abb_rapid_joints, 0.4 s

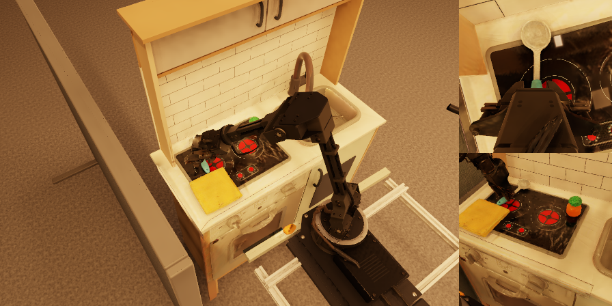R joints 30 27 18 -26 30 62, 348 155 83, 35 -7 -93, -20 -98 -1, 32. Camera -172 385 853, 52 -31 -79, -52 -86 0
MoveAbsJ [29.7,26.7,18.1,-26.1,29.9,61.8], vmax, fine, tool0;
g_MoveTo 31.9;

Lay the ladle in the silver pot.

MoveAbsJ [29.9,25.6,18.1,-25.5,31.5,61.2], vmax, fine, tool0;
g_MoveTo 0.0;
